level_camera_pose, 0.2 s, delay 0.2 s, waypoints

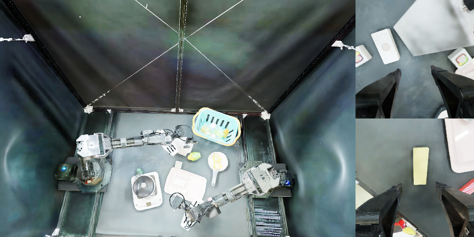R 105 1190 13, 1 100 0, 57 0 82, 47. L -21 1161 372, 16 98 15, 60 2 -80, 45. Camera 1258, 2 90 43, 100 -3 0
R526798253501600500557500582047 L495790343516598515560502420045

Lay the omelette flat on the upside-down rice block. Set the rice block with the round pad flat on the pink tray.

R526797254501600500558500581048 L490796358516597520579500439045
